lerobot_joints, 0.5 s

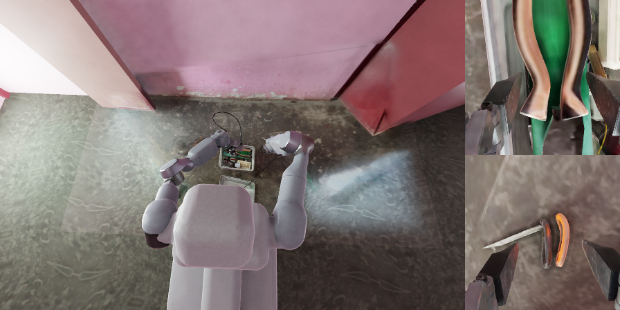R joints 20 77 -136 63 -146 13 8, 569 -304 75, 36 -16 -92, -79 -58 -20, 60. L joints 21 -79 35 -53 16 18 54, 499 -51 82, 5 -36 -93, -98 16 -11, 57. Camera 40 -36 1433, 30 2 -95, 4 -100 -1
{"right_j1.pos": 19.9, "right_j2.pos": 76.5, "right_j3.pos": -136.4, "right_j4.pos": 63.2, "right_j5.pos": -146.0, "right_j6.pos": 12.6, "right_j7.pos": 8.2, "right_grip.pos": 59, "left_j1.pos": 20.7, "left_j2.pos": -78.6, "left_j3.pos": 35.3, "left_j4.pos": -53.5, "left_j5.pos": 16.2, "left_j6.pos": 18.2, "left_j7.pos": 54.4, "left_grip.pos": 56}

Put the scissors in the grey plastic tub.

{"right_j1.pos": 19.9, "right_j2.pos": 76.5, "right_j3.pos": -136.4, "right_j4.pos": 63.2, "right_j5.pos": -146.0, "right_j6.pos": 12.6, "right_j7.pos": 8.2, "right_grip.pos": 59, "left_j1.pos": 20.1, "left_j2.pos": -75.8, "left_j3.pos": 35.4, "left_j4.pos": -59.8, "left_j5.pos": 16.2, "left_j6.pos": 21.2, "left_j7.pos": 57.2, "left_grip.pos": 57}
